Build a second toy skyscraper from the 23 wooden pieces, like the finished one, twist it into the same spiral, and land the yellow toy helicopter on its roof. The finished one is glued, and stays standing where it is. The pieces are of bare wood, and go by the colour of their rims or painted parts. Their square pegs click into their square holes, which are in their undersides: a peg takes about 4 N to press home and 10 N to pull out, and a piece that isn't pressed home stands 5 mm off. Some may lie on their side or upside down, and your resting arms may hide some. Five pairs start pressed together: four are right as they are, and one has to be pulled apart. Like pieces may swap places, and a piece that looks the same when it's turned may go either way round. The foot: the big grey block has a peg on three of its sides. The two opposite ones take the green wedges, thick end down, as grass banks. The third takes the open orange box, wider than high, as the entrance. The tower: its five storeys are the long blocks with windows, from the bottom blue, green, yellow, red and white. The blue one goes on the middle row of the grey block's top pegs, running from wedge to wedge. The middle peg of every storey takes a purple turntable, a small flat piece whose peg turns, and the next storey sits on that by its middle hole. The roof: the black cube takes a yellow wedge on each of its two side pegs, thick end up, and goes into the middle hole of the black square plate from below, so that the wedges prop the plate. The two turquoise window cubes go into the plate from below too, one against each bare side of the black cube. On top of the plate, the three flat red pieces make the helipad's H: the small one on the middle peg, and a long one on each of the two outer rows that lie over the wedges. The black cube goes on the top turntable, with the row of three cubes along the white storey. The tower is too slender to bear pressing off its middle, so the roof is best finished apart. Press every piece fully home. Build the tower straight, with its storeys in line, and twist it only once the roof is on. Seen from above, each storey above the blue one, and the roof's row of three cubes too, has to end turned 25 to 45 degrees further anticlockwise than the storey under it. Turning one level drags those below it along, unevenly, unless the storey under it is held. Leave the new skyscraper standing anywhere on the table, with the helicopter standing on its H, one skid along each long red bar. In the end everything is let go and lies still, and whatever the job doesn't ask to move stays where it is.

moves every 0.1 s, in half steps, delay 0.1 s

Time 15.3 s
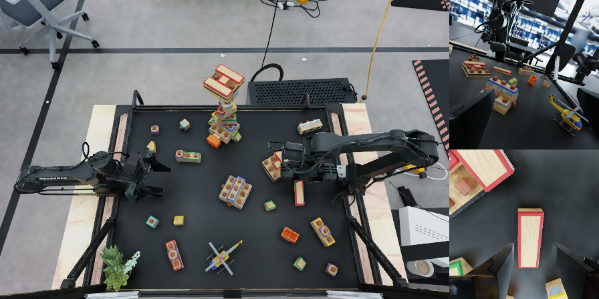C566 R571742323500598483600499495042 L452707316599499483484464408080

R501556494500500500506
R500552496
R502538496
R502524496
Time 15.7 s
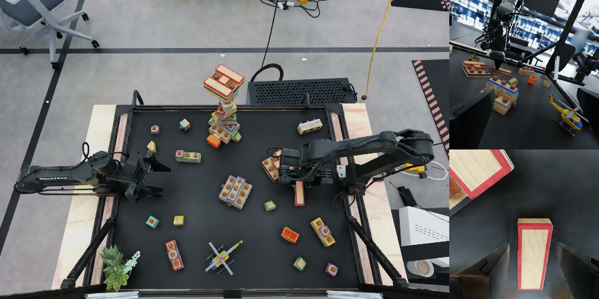C566 R570750322499599483600500494045 L452707316599499483484464408080

R499512497
R500508500
R500504500500500500460
R502502501500500500460
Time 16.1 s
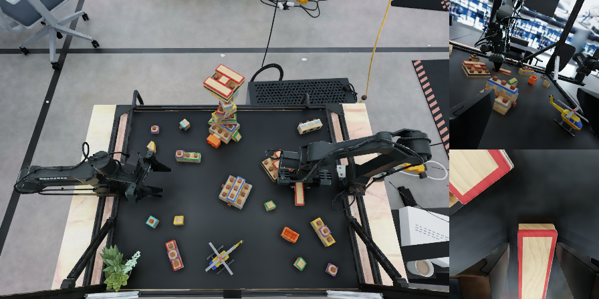C566 R570752321499599483600500495033 L452707316599499483484464408080

R502502501500500500468
R503502499500500500470
R503502499498500499470
R502502501500500500470
R503488499
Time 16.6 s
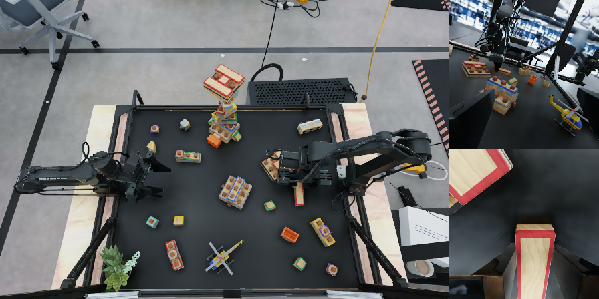C566 R570752322499598482600500494031 L452707316599499483484464408080

R504476500
R502452501
R502436501
R500458500
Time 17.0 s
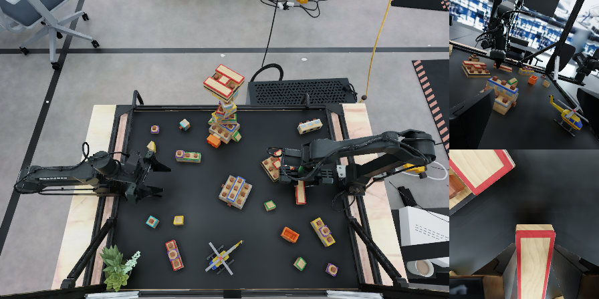C566 R570743322499599483600500495031 L452707316599499483484464408080

R501486498
hold
hold
hold
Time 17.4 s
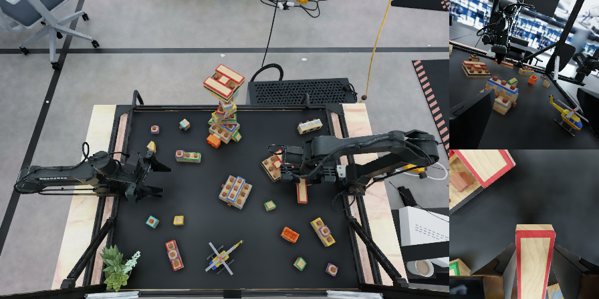C566 R571742321499598483600500495031 L452707316599499483484464408080

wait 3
R494498503501498498490
R480492512501490498490
R462486523500480500490
R449484531502470501490
R435484540502464501490
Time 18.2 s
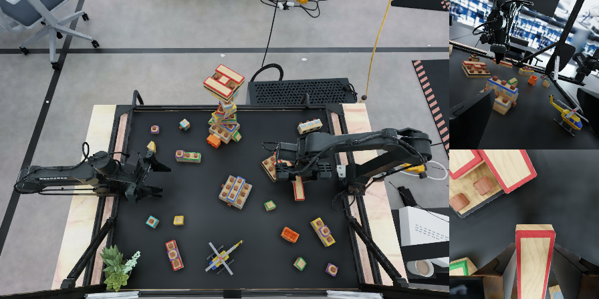C566 R564740325501599483600500507031 L452707316599499483484464408080

R428488549503460499490
R426494556501458498490
R432500558501460498490
R436506559500462500490
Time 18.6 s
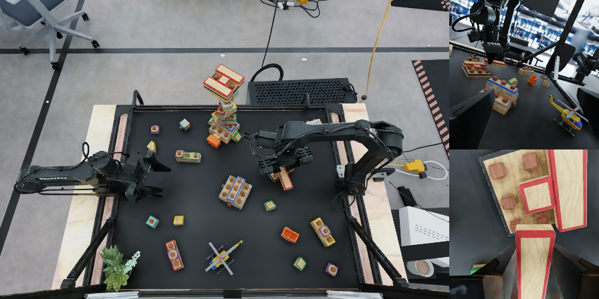C566 R549738336506599485594500534031 L452707316599499483484464408080

R447510551500466500490
R462512541498474499490
R478508524498484499490
R490504510
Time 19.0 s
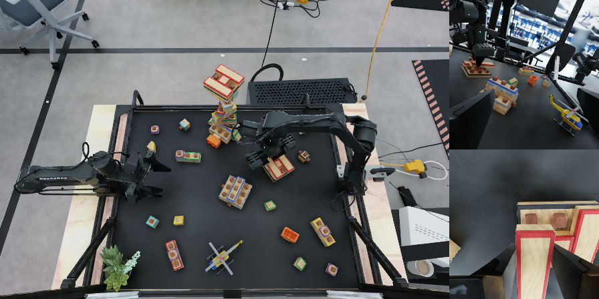C566 R541741344509598485586500551031 L452707316599499483484464408080

hold
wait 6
L501504498
hold
hold
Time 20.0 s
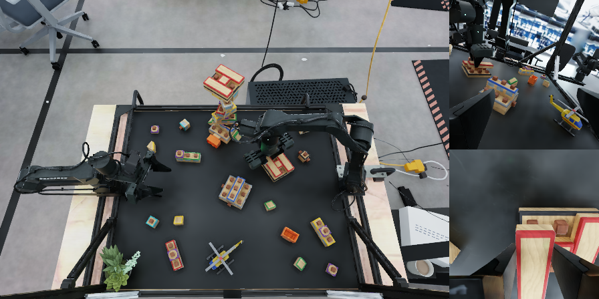C566 R541741344509598485585500552031 L452707316599500483484464408080

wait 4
R501508498
R501520498
R499518497
R497512501
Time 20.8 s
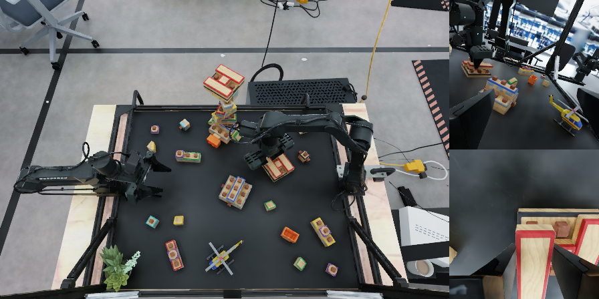C566 R541743344509598485585500552031 L452707316599500483484464408080

R500510500
R502508501
R503508499
R500508500
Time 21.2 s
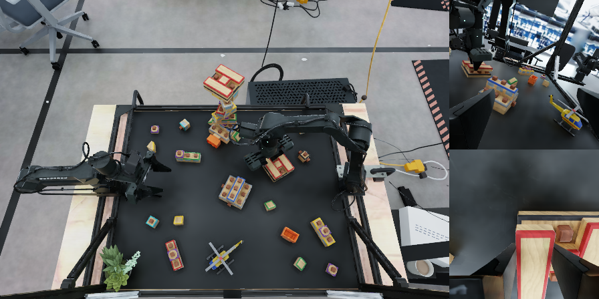C566 R542745344509598485586500552031 L452707316599500483484464408080

R498508499
R500510500
R500512500
R501512498
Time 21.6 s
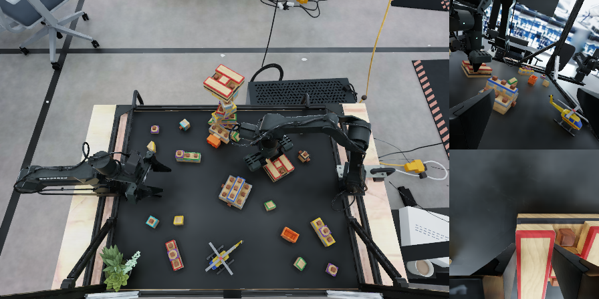C566 R541747344509598485586500552031 L452707316599500483484464408080

R501510498
R501510498
R503510499
R503512499
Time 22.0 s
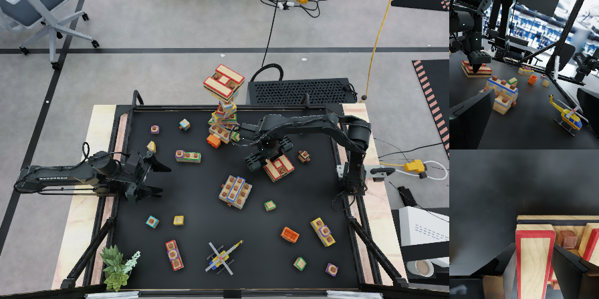C566 R541747344508599485586501552031 L452707316599500483484464408080

R503512499
R502512501
R501510498
R502510501
R503512499
R503514499
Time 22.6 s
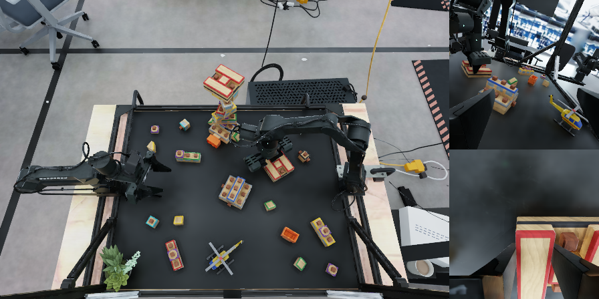C566 R541748344508599485586501552031 L452707316599500483484464408080

R503512499
R501512498
R501510498
R503510499
R503504499
R503500499
R502498501
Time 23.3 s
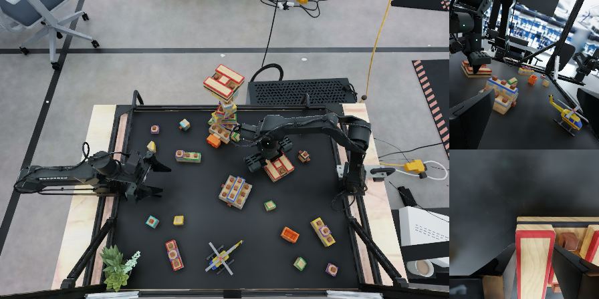C566 R541748344508599485586501552031 L452707316599500483484464408080

R502496501
hold
hold
hold
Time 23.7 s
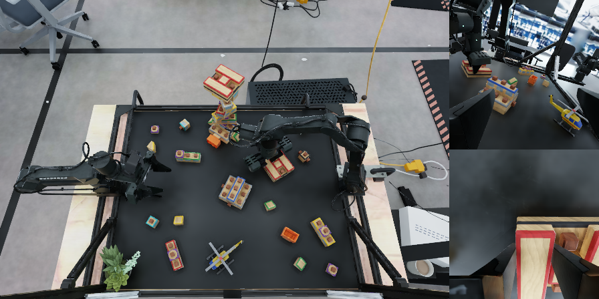C566 R541748344509598485586500552031 L452707316599500483484464408080

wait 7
R498500499500500500514
R502500501501502498506
hold
hold
hold
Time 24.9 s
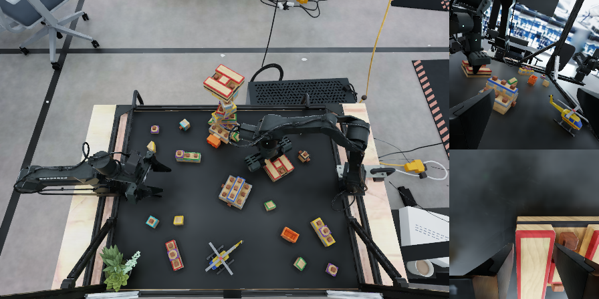C566 R541748344509598485586500551037 L452707316599500483484464408080

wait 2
R497486501
R497472505499498502500
R500464504
R501460503
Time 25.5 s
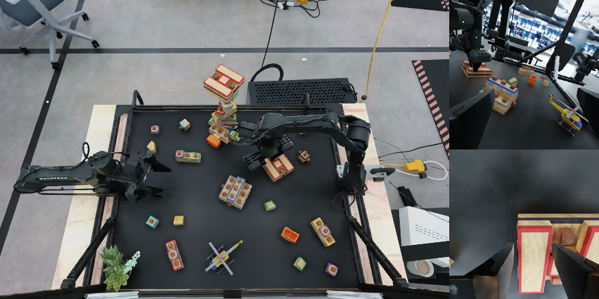C566 R541744345509598485585500552037 L452707316599500483484464408080

R501474503
R502492501
hold
hold
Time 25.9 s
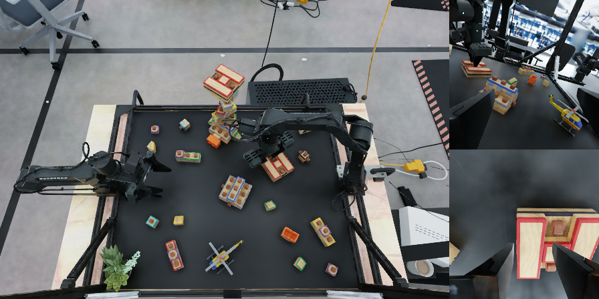C566 R541740345509598485585500552037 L452707316599500483484464408080

hold
R498500483496504500500
R489500437485510499500
R485498380472514494500
R488492343464518487500
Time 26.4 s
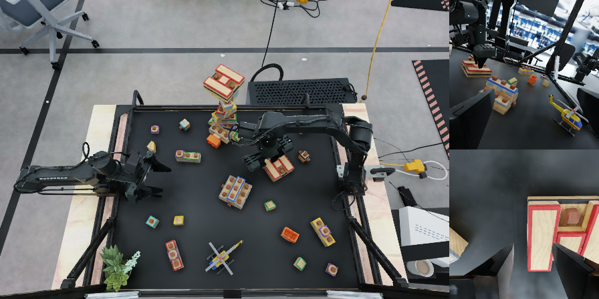C566 R539740334509597476588504547037 L452707316599500483484464408080

R501490334461520479500
R509486359469518478500
R510488407479512484500
R507498463490504492500
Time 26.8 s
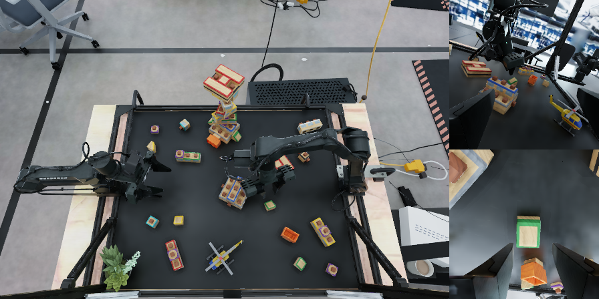C566 R540738306517587454594500535037 L452707316599500483484464408080

R502500492
hold
hold
hold
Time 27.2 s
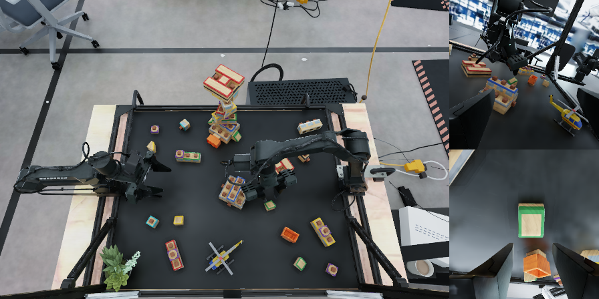C566 R540738305518587453594500535037 L452707316599500483484464408080

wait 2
R503522495500500500509
R506544489500500500509
R505554487500500500506
R502550488
R500534491
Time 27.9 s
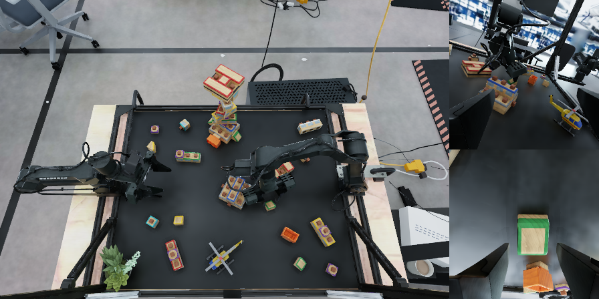C566 R541747303518587454593500536045 L452707316599500483484464408080

R501524494
R502512496
R501508498
R498504499500500500460
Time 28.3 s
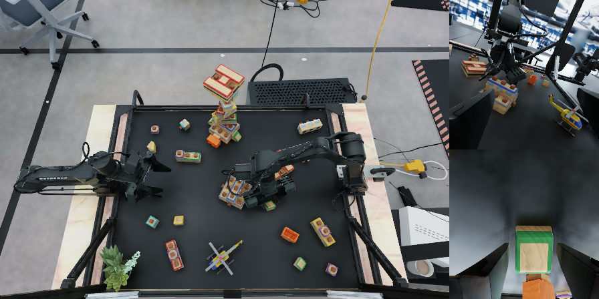C566 R542750302518587454593500536045 L452707316599500483484464408080

R500500500500500500460
R500500500500500500468
R500500500500500500470
R499500502500502500470
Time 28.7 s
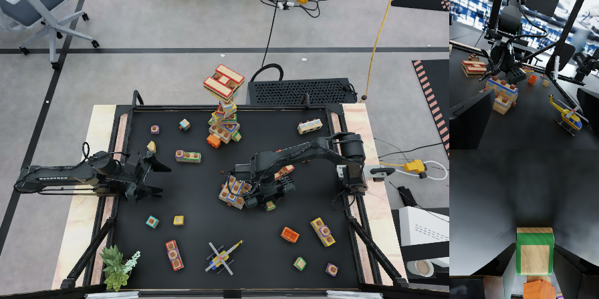C566 R541750302518587454593500535031 L452707316599500483484464408080

R499500497500500500470
R502488501
R502474501
R499450502
R500434500
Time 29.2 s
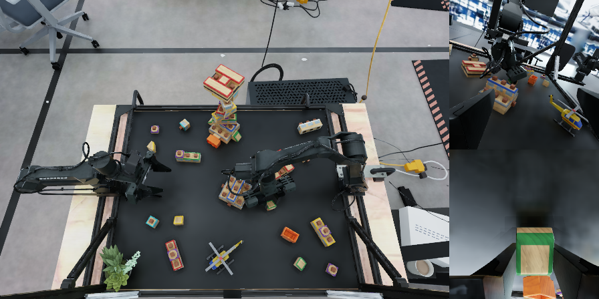C566 R541745302518587454594500535031 L452707316599500483484464408080

R500456500
R499484502
hold
hold
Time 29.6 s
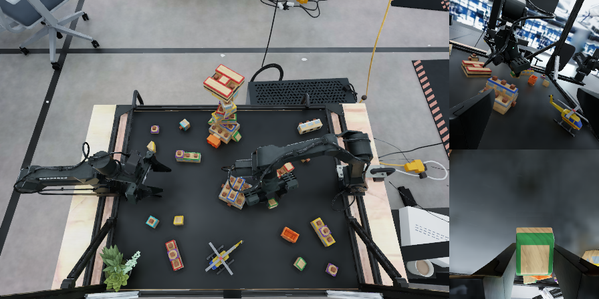C566 R542740302518587454594500535031 L452707316599500483484464408080

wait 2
R499498502500498504490
R500492500502490513490
R503484499505478523490
R505476498509466534490
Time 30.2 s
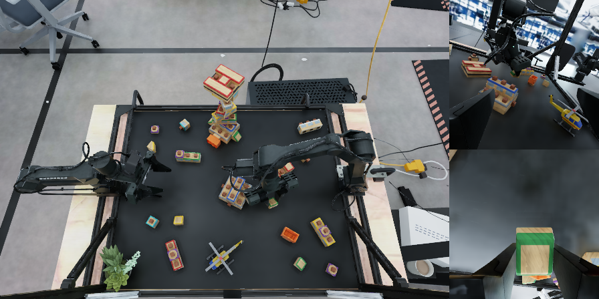C566 R542738302514589456591506541031 L452707316599500483484464408080

R507468499512458545490
R507464499517452553490
R509458500519446556490
R513454500522442560490
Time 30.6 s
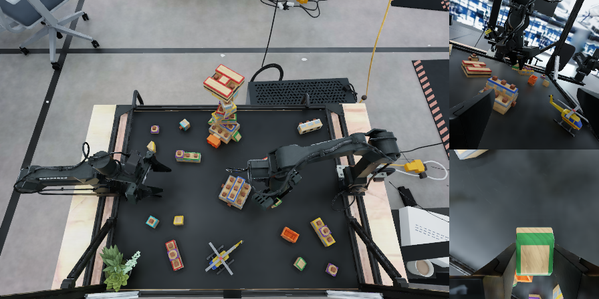C566 R543730302494594467566529570031 L452707316599500483484464408080

R511450501527442563490
R511450506532444563490
R513450505533446561490
R512450507532450558490
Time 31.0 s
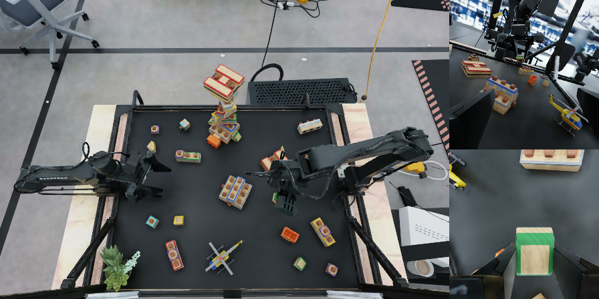C566 R545720303464590477518531593031 L452707316599500483484464408080

R513454505532456554490
R512458507530464549490
R512464507529470543490
R513470505525476534490
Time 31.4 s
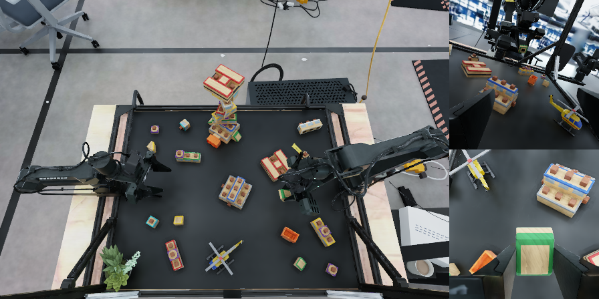C566 R548711304440577481483511598031 L452707316599500483484464408080

R509480505519484524490
R505488503510490515490
R502494501503496506490
hold
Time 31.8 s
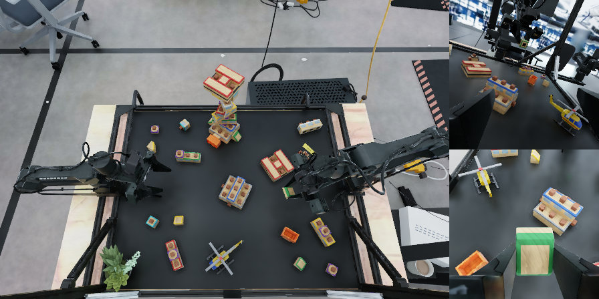C566 R549708304432571482474500597031 L452707316599500483484464408080

hold
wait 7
L501496503496498503500
L503496506493496508500
L506488510492492511500
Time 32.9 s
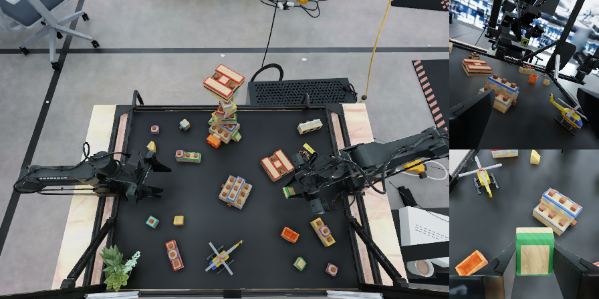C566 R549708305432571482474500597031 L453710316599504484487462409080

L509470512490490510500
L510448515488488509500
L515444518486484513500
L519446519487482516500
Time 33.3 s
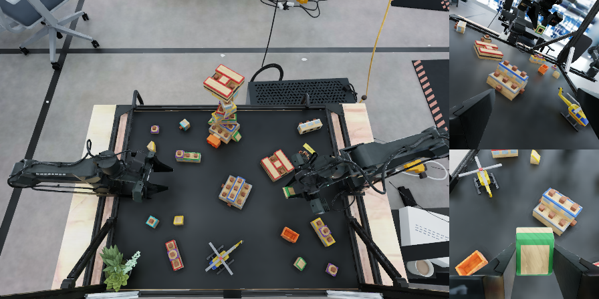C566 R549708305432571482474500597031 L455712319598519491501454411080

L525448521486480517500
L531448522486476517500
L537450520487474520500
L543454521489472521500
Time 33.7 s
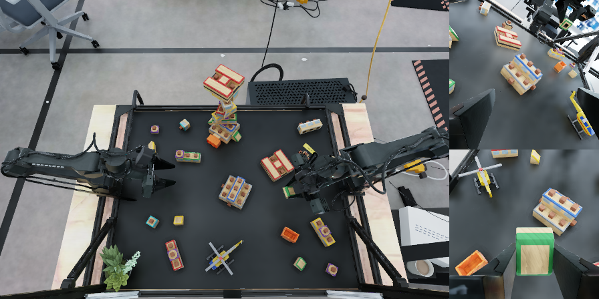C566 R549708304432571482474500597031 L459710323592538504525449418080

L549454520491470520500
L554462518496470520500
L560464515499468518500
L565466510501468514500
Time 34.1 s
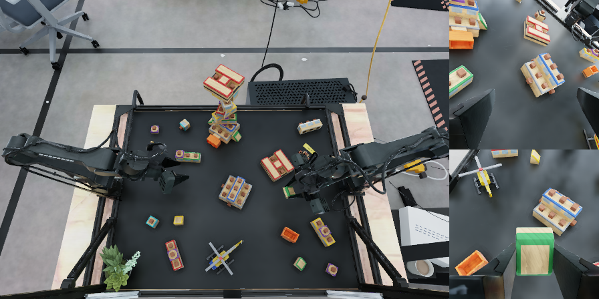C566 R549708305432571482474500597031 L467711326579558521552456427080

L568472505504468514500
L570478502507468513500
L574484497512468511500
L575486491516470509500
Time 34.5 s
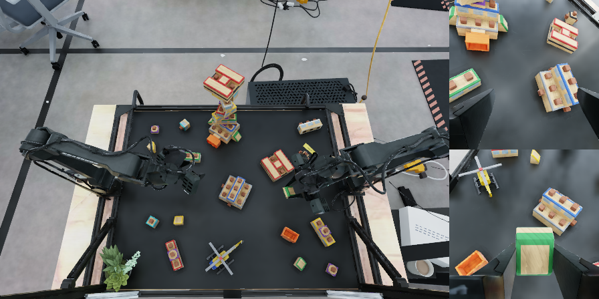C566 R549708305432571482474500597031 L478714327562567542573471438080

L576490487518474505500
L573496483520476502500
L572502476521480500500
L570504472523482496500
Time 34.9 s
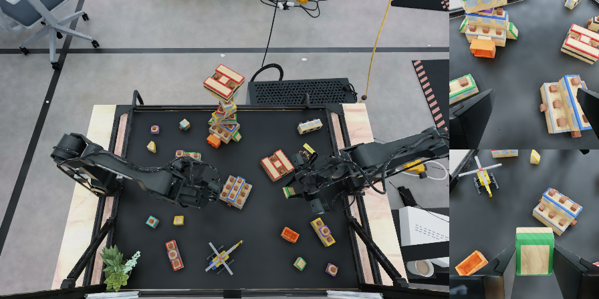C566 R549708305432571482474500597031 L489719325548563562584488447080

L568506471522484494500
L563506468521488491500
L557508467521492491500
L551506469519492490500
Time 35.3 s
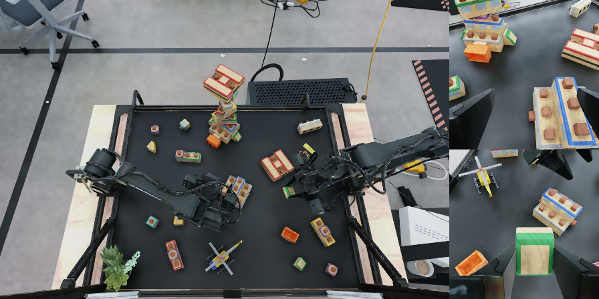C566 R549708305432571482474500597031 L498726320541551575588499453080

L549504468517494489500
L546504470514496487500
L539504471513500489500
L534498475508500489500
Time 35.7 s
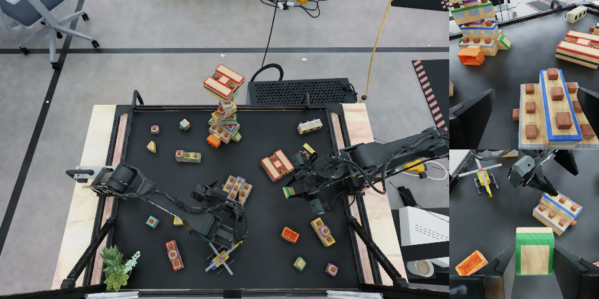C566 R549708305432571482474500597031 L503732316540540583589504455080

L529494480504500489500
L524486486500498488500
L521482491499498490500
L520478493496500491500
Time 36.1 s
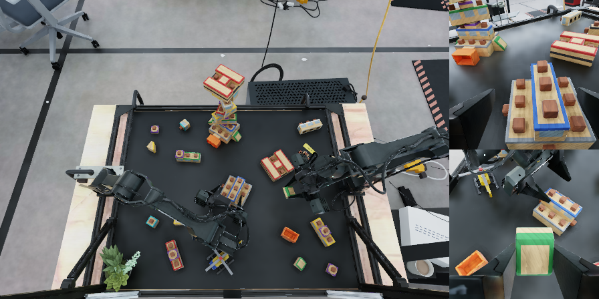C566 R549708305432571482474500597031 L504734314541535584589504455080

L520478493496500491500
L518478492495500493500
L518478492494500490500
L520476493494500490500
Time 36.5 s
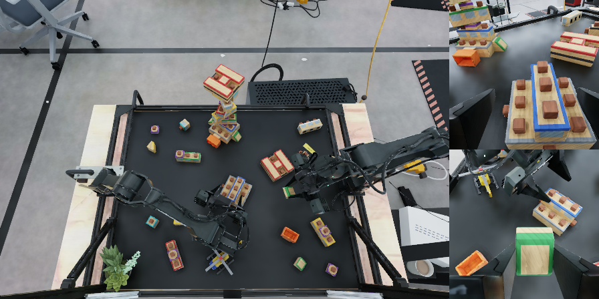C566 R549708305432571482474500597031 L504734314541536584589506455080

L519476490494500490500
L518476492496498491500
L518480492496498491500
L520480493496500491500
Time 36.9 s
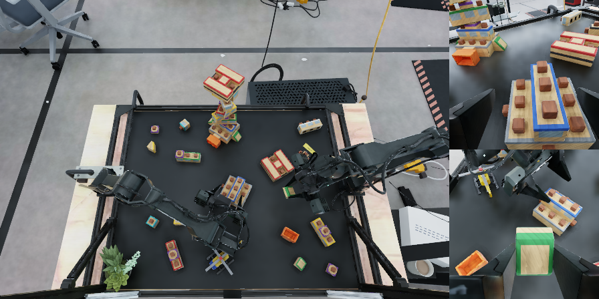C566 R549708305432571482474500597031 L504734314540536584589506455080

L518478492494500490500
L517478493496500491500
L518478492494500490500
L518478492494500490500
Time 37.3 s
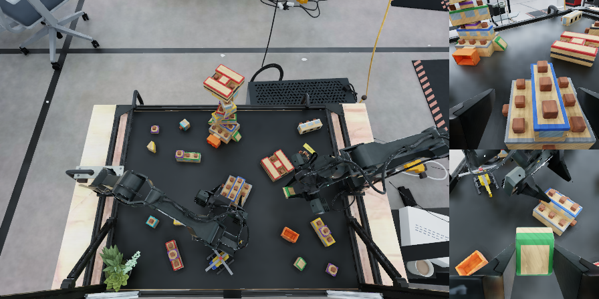C566 R549708305432571482474500597031 L504734314541536584589505455080

L518478492496500491500
L518478492496500491500
L518478492496500491500
L517480493496500491500
L521478495497500489466
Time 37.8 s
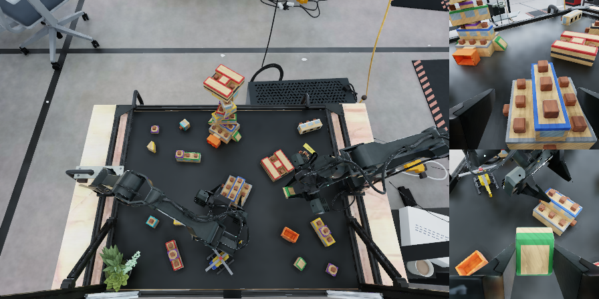C566 R549708305432571482474500597031 L504734314541536584589505455080

L525476496496500486466
L528484499495500488477
L528492504495500488495
L525496504496500491500
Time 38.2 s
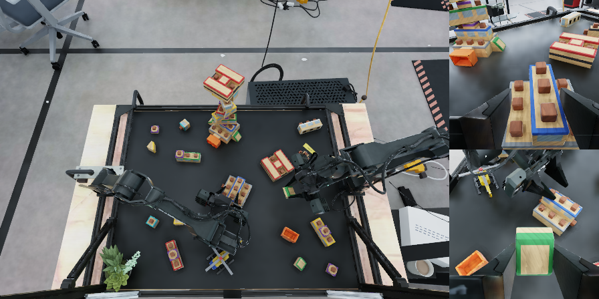C566 R549708305432571482474500597031 L506735315542535584589504454046

L522490501496500491500
L523492499496500491500
L524496502496500491500
L523498504495498493500
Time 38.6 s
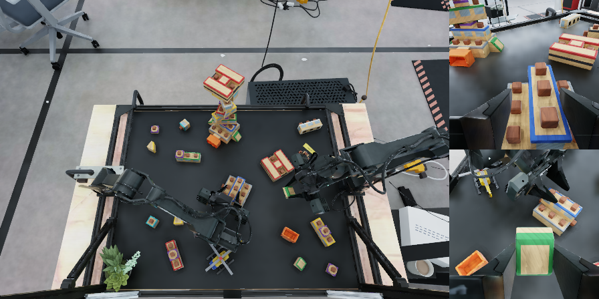C566 R549708305432571482474500597031 L507736317543533584589502454046

L520500504496498495500
L521496503497500494500
L524488497496500491500
L524486497496500491500
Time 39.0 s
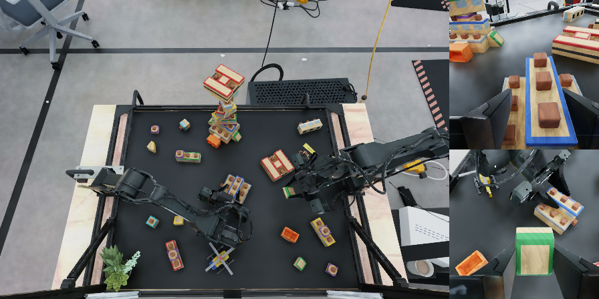C566 R549708305432571482474500597031 L507741319542535584589503454046

L523484496496500491500
L523488499496500491500
L523488496496500491500
L523488496496500491500
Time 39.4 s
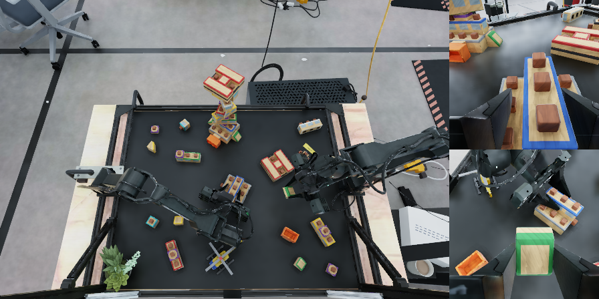C566 R549708305432571482474500597031 L508741319543534584589503454046

L522488498498500492500
L519488499497498494500
L518488496497498494460
L521486495495500493460
